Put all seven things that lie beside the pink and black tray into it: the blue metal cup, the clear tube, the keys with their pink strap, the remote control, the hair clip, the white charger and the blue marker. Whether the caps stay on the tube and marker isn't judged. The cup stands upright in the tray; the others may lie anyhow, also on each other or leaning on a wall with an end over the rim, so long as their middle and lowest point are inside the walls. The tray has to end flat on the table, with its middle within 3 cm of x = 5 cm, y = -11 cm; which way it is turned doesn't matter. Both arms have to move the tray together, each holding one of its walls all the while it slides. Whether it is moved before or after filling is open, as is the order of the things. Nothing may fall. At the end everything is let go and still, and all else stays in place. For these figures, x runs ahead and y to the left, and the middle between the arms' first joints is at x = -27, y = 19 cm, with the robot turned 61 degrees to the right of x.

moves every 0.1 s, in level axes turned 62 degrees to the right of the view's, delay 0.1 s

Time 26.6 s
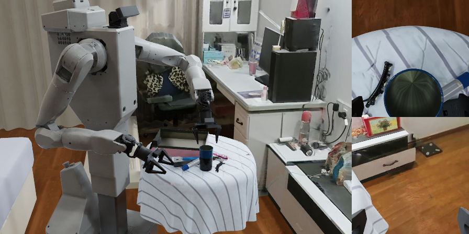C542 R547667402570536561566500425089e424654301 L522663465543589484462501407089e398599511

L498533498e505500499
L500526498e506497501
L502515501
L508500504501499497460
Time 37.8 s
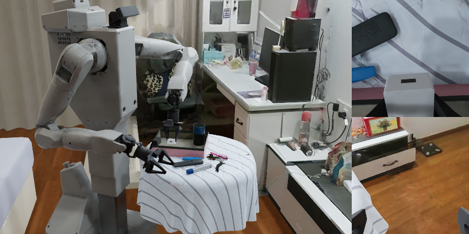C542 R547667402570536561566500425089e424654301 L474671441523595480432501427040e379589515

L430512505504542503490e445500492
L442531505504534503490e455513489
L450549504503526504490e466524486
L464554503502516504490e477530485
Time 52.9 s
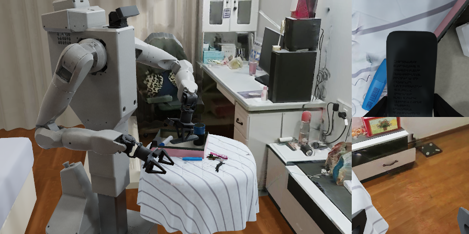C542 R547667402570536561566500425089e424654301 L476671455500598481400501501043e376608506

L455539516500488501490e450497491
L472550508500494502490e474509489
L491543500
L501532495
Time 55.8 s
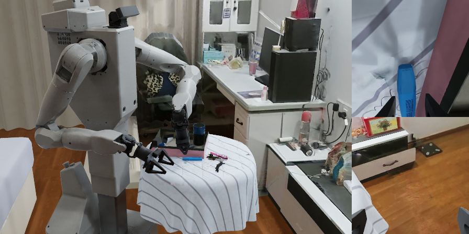C542 R547667402570536561566500425089e424654301 L488684453489597522414480547028e408610503

L500499502
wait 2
L500509502
L500518502500499500500
L500523501
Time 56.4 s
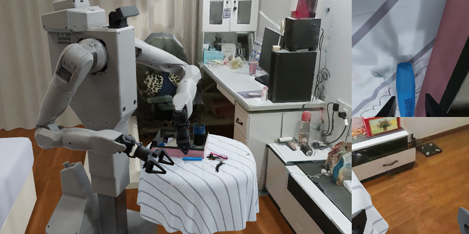C542 R547667402570536561566500425089e424654301 L489686455490597522413480546028e407611503

L497525498
L498518495e497516491
L500511495e497515491
L498507495500500501472
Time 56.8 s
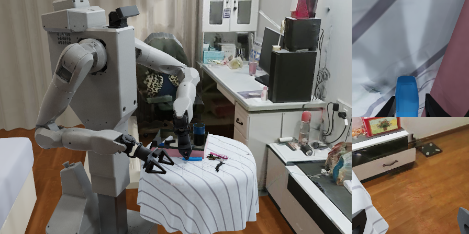C542 R547667402570536561566500425089e424654301 L489692456489597522413480545028e407614501

L498504496500500501472
L498503497500501501480
L498503497500501501480
L498503497500500501480
L501492495
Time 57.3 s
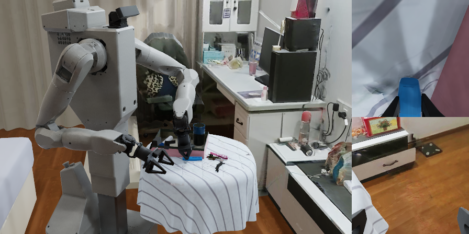C542 R547667402570536561566500425089e424654301 L489693455489597522413480545021e406615500

L504481493
L505465495499501498490
L508453497498501496490
L506458501499500496490
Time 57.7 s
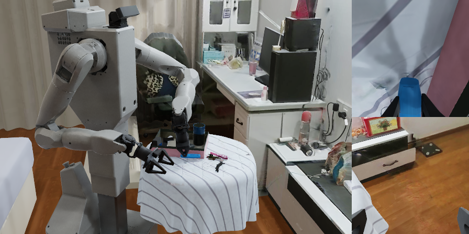C542 R547667402570536561566500425089e424654301 L489685452488597521414480546021e407614501

L501471506
L499487504e500487507
L499495502e501491505
L501497501
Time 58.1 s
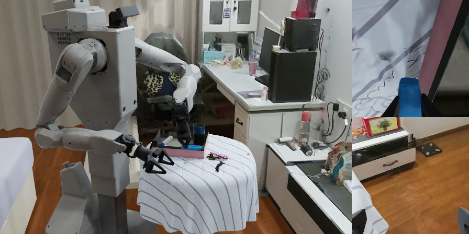C542 R547667402570536561566500425089e424654301 L489676453489597521413481545021e407609504

L502497500
L502497500
L502498500
L501499501
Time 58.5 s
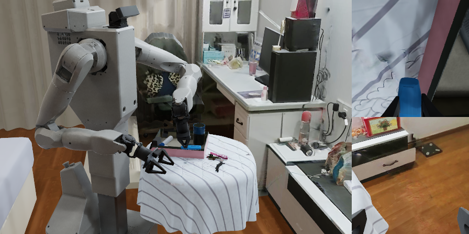C542 R547667402570536561566500425089e424654301 L490676453490597521413481546021e407609504

hold
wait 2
L485493501498500498490
L470486503497499496490
L448486509497497496490
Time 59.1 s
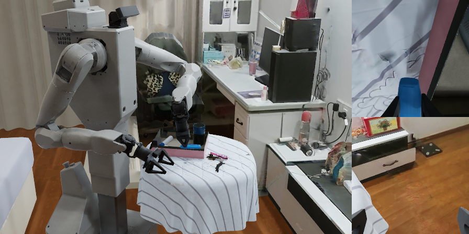C542 R547667402570536561566500425089e424654301 L486672452495598518413487547021e401607506

L435491513497496496490
L427496514496495496490e415481510
L419499514496495495490e403478504
L413501519497495495490e390473497
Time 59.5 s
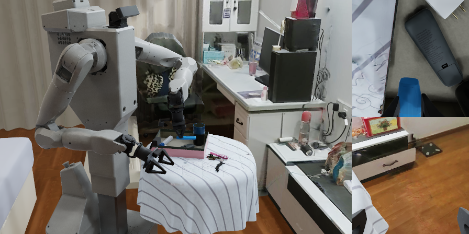C542 R547667402570536561566500425089e424654301 L471669456499599515410492544021e383602510

L404503523497495495490e377465489
L402513530497496496490e375461481
L401520537497497496490e374455475
L415538533498497498490e397469474
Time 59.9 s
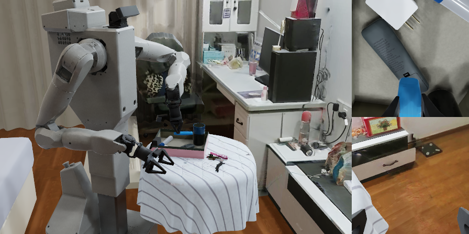C542 R547667402570536561566500425089e424654301 L452671462504599513409498541021e359597508

L429554527498498499490e420483475
L443559518e445495478
L458558509e468505483
L475544503e484509489
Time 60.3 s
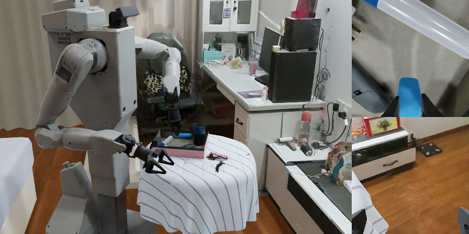C542 R547667402570536561566500425089e424654301 L439683468506599512408501540021e342594504

L487525499
L497509497499500500514
L503502498500500499511
L501502498500500500510
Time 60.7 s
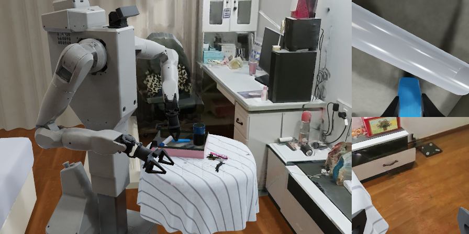C542 R547667402570536561566500425089e424654301 L434692469505599512408500539030e339596501

L499502498
L499502498
L498502498
L498501498
hold
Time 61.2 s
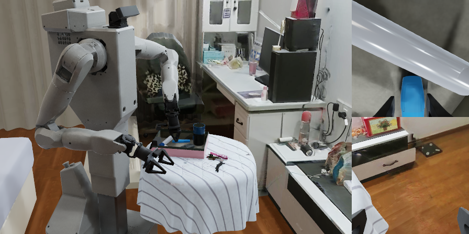C542 R547667402570536561566500425089e424654301 L434692469505599511408500539030e339596502

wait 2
L500483500
L500465500
L509448504499500500500
L518441512
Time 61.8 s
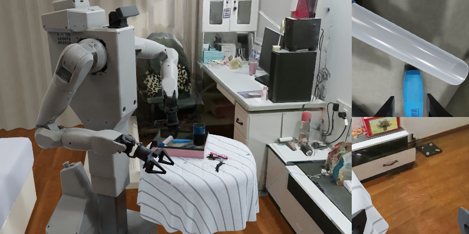C542 R547667402570536561566500425089e424654301 L434684467504599509408500539030e339594502

L541461520498499500500
L534485515
L546498516496500500500e535522507
L554500518494500502507e545526507
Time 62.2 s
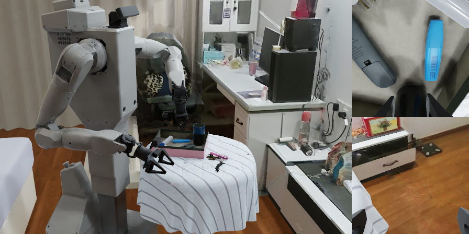C542 R547667402570536561566500425089e424654301 L446671473503600507408500538030e346593506

L568501524493498502507
L573500523493499502507
L574498523492499502500e568521505
L578496527493499502505e571518502
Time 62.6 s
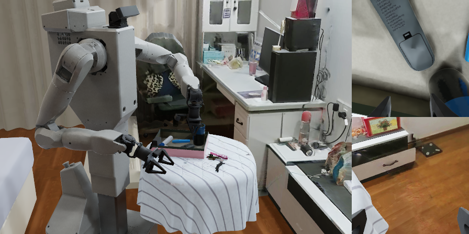C542 R547667402570536561566500425089e424654301 L470673482498600496407500537039e367603508

L579497528493499502500e574514500
L574506525492499502500e572512496
L571514523492499502500e571511493
L550520516494499502500e552509492
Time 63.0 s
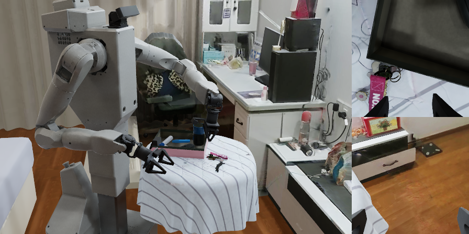C542 R547667402570536561566500425089e424654301 L491674490495599487406500535042e386607508

L531522509496499501500e534507493
L512514502
L501504500
L499500502
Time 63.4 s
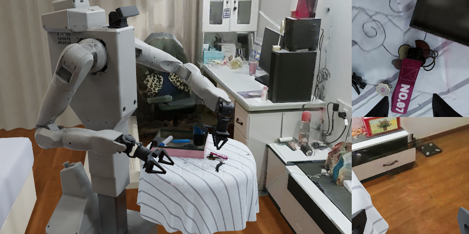C542 R547667402570536561566500425089e424654301 L502681493494598483406500535042e399610505

L500499502
L500498502
L500498502
L500499502
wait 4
L501504498500507500500
L501509496501515500500
L503518495501518500500
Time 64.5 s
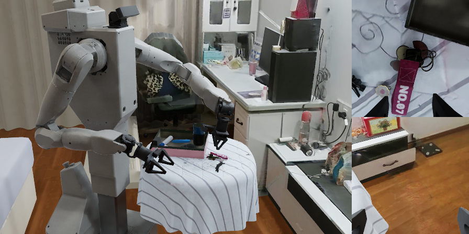C542 R547667402570536561566500425089e424654301 L502682493493598483409500541042e399610505

L505525491500518500500
L505526493500510500500
L503524496
L500516497500500500460
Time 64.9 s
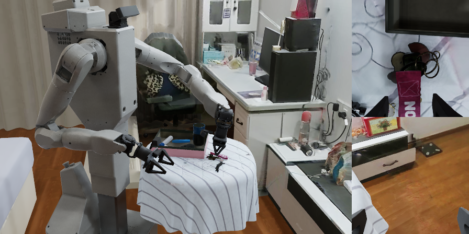C542 R547667402570536561566500425089e424654301 L504690492491599485418501557042e402612503

L498508497500500501460
L499502498500500500473
L500502498500500500476
L500502499500500500476
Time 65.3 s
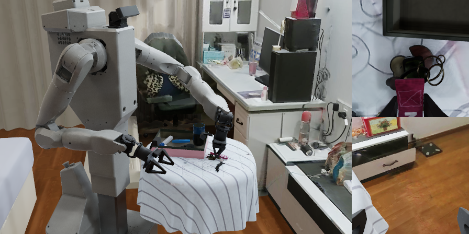C542 R547667402570536561566500425089e424654301 L503692491490598486418500557025e403612503

L499502499500500500476
L500482498
L500463499
L500454501
L505451507
L504470506e500481510
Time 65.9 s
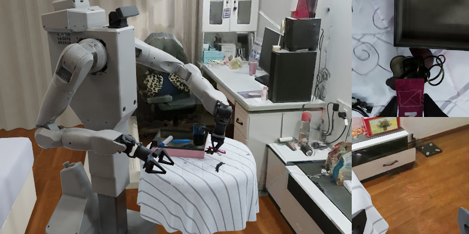C542 R547667402570536561566500425089e424654301 L502681490489598484418500557025e401609505

L501489503e501488506
L500498502
hold
hold
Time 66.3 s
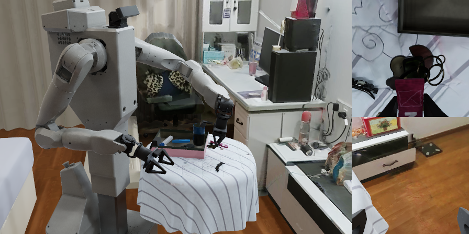C542 R547667402570536561566500425089e424654301 L503676491490598486418500557025e400605507

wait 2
L491494494500490500490
L482489488500481500490
L470488481500473500490
L463491480500468501490
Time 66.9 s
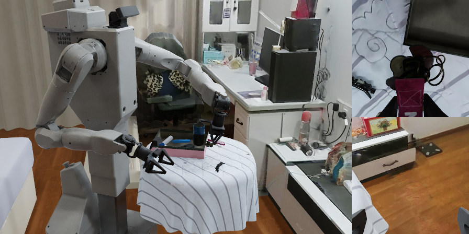C542 R547667402570536561566500425089e424654301 L499673488493599484408500540025e396605508

L459496476499466501490
L459501476499466501490
L460506476500467500490
L461510476500467501490
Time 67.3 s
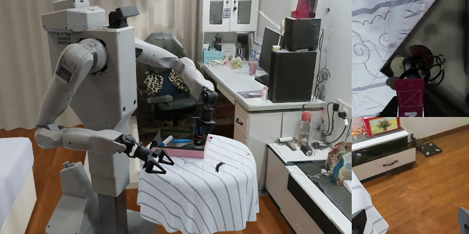C542 R547667402570536561566500425089e424654301 L484671478503599483401501485025e377606508

L470530481499477501490
L480547488499487501490
L491549494499495501490
L495541495
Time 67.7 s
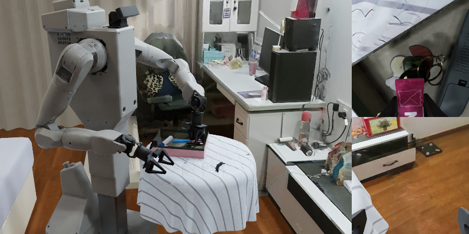C542 R547667402570536561566500425089e424654301 L475685473507598484408500462025e368610505

L501524496
L503512498
L503504499500500499514
L502502498500500499511
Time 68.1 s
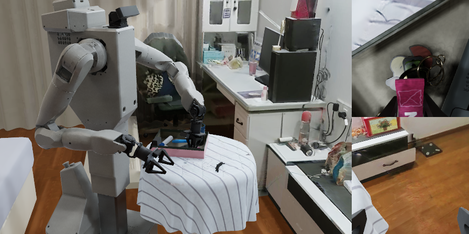C542 R547667402570536561566500425089e424654301 L474691473506598483407499462025e368613503

L502501498500500500510
L501500498
L502500498
L501500498
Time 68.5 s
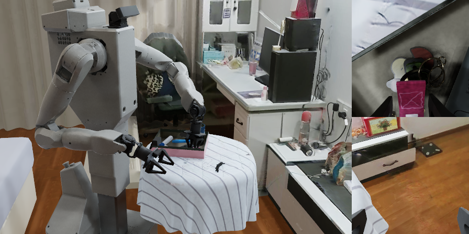C542 R547667402570536561566500425089e424654301 L475692472507598483407500462034e368613503

L501500499
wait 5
L500484501
L500468500
L508450502
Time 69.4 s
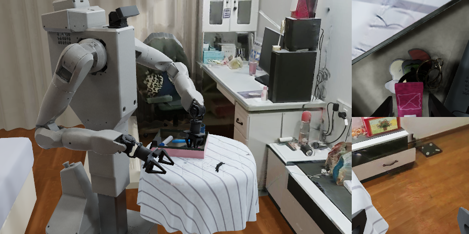C542 R547667402570536561566500425089e424654301 L474688471505598483407498463034e369612504

L515441507500498498500
L538459511500494497506
L556481513499492498506
L567497511498491498509
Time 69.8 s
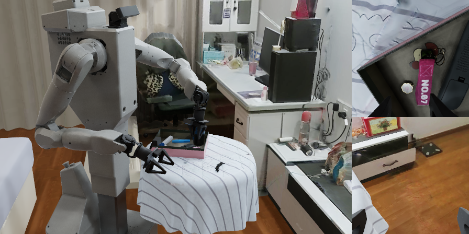C542 R547667402570536561566500425089e424654301 L483671475508598483410500457038e373609506

L570499505497491498506e558523488
L568500506497491498509e556521485
L570500508497491498506
L559516507497491498506
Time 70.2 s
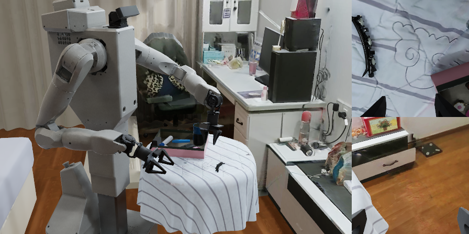C542 R547667402570536561566500425089e424654301 L508671480513597481416500446048e394615502

L550527505498493498500
L528529501498496499500
L511527498
L500517498
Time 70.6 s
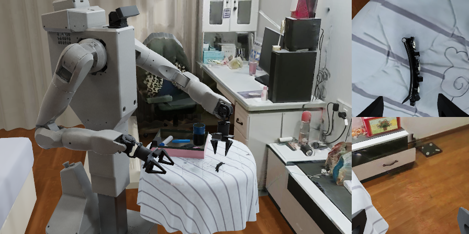C542 R547667402570536561566500425089e424654301 L525680482516597480421501439051e408620496

L499507500e499507495
hold
L500501498
L500501497
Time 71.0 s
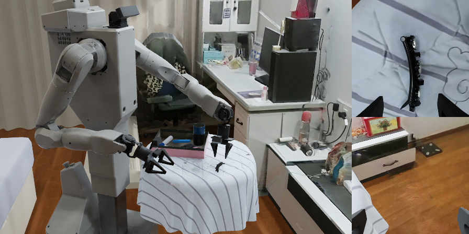C542 R547667402570536561566500425089e424654301 L525683483516597480421501439051e408622495

L500501497
hold
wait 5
L503511497
L507521494501502500500
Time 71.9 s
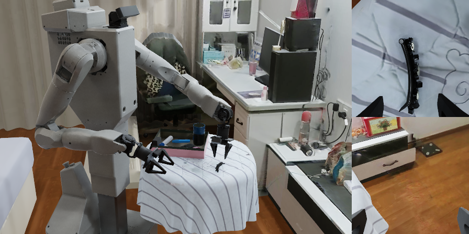C542 R547667402570536561566500425089e424654301 L525683482516597480421500439051e409623494

L506527494
L502527495
L500519500
L499511502
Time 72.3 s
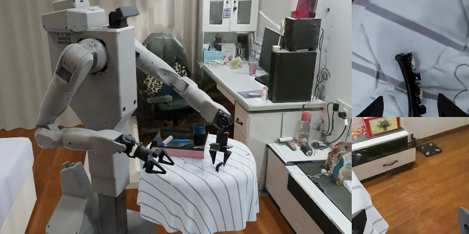C542 R547667402570536561566500425089e424654301 L527693479515597479419500441051e411626491

L500504503500499500460
L500501503501499500460
L500501503501500500462
L500500502500500500471
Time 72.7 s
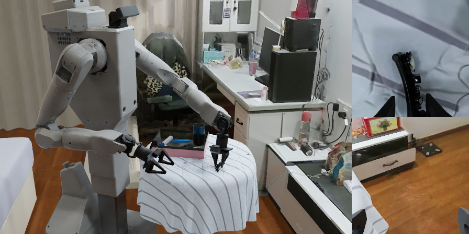C542 R547667402570536561566500425089e424654301 L527694480515597479420500441029e411627490

L500500502500500500472
L500500502501499500472
L500479502
L500458502
L501448502
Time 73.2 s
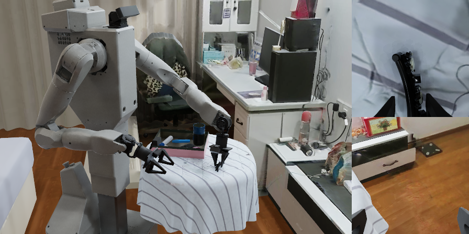C542 R547667402570536561566500425089e424654301 L526692479514597480420499440029e411626491

L504447507
L502468506
L500488502e499499501
Le499503498
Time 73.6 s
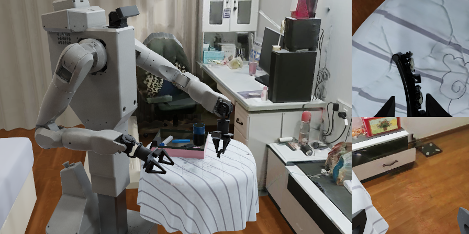C542 R547667402570536561566500425089e424654301 L528674481517597481420502440029e411620496

L497504497
L498502497
L500500498
hold
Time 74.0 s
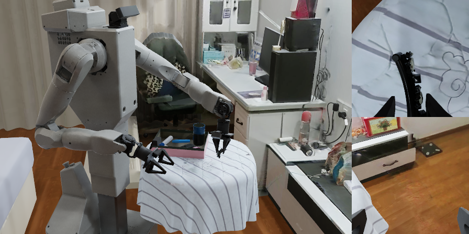C542 R547667402570536561566500425089e424654301 L527675481516597481420501440029e410621496

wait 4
L485494497500505500490
L471488495500509500490
L449487494500513500490
L437491497501514500490
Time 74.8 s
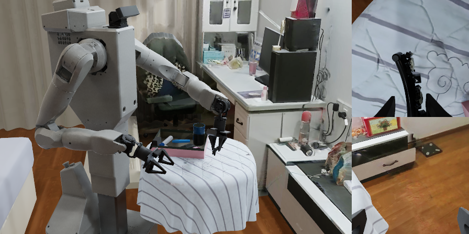C542 R547667402570536561566500425089e424654301 L521672477514597479415501448029e405619498

L428498496500516501490
L427503493500517502490
L429504493500517501490
L431503492501517501490
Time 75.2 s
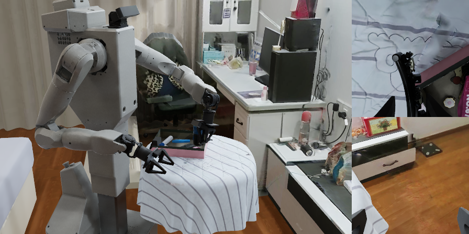C542 R547667402570536561566500425089e424654301 L496670474509597476405501469029e384615503

L432502493501516501490
L432502493501516501490
L431502493500516500490
L431502493500516500490
